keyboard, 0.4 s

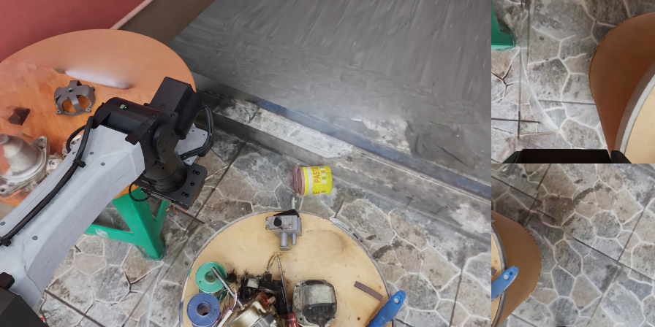R 374 412 180, 0 90 45, 100 0 1, 98. L -112 591 330, 7 98 19, 92 1 -39, 39. Camera 705, 0 83 55, 100 0 0

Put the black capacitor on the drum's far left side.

L> d44 f10 s14 e5 x39
